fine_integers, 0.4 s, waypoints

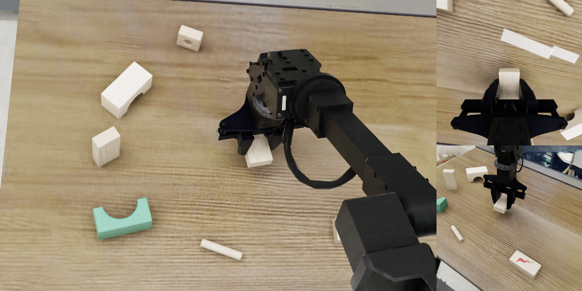R 304 43 38, 0 0 -100, -17 99 0, 27. Camera -8 212 738, 39 -16 -90, -6 -99 15
30393,4305,3812,2623,-31262,-6,2725

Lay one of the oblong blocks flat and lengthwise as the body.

28982,5409,2447,1441,-31275,45,1620
